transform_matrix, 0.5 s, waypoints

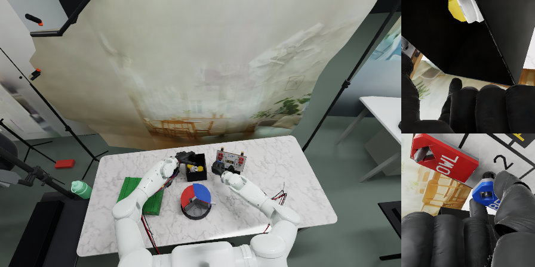R 600 -166 130, 75 -30 -59, -39 -92 -3, 27, tips 4 -117 200, 3 -157 198, -9 -122 125, 3 -126 100, 12 -120 79. L 613 12 169, -15 -79 -59, 97 -1 -23, 62, tips -40 102 222, -32 175 205, -22 124 120, -8 125 110, 5 126 101. Camera -46 -7 1296, 62 -4 -78, -10 -99 -3
right matrix: 0.534 -0.392 0.749 0.600 -0.254 -0.920 -0.300 -0.166 0.806 -0.030 -0.591 0.130; gripper: 0.027; thumb: 0.004 -0.117 0.200; index: 0.003 -0.157 0.198; middle: -0.009 -0.122 0.125; ring: 0.003 -0.126 0.100; little: 0.012 -0.120 0.079
left matrix: -0.171 0.974 -0.149 0.613 0.611 -0.014 -0.791 0.012 -0.773 -0.227 -0.593 0.169; gripper: 0.062; thumb: -0.040 0.102 0.222; index: -0.032 0.175 0.205; middle: -0.022 0.124 0.120; ring: -0.008 0.125 0.110; little: 0.005 0.126 0.101

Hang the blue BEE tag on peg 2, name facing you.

right matrix: 0.532 -0.395 0.749 0.608 -0.252 -0.918 -0.305 -0.170 0.808 -0.026 -0.588 0.125; gripper: 0.010
left gripper: 0.065
